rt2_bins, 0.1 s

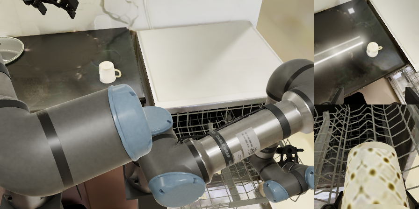R 176 -679 -304, 71 8 -70, -1 -99 -13, 84. L 304 42 374, 43 -21 -88, -42 -91 1, 88. Camera -593 -97 805, 74 -11 -67, -15 -99 0

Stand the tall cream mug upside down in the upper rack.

0 127 133 135 145 136 119 131 128 128 128 128 128 128 0
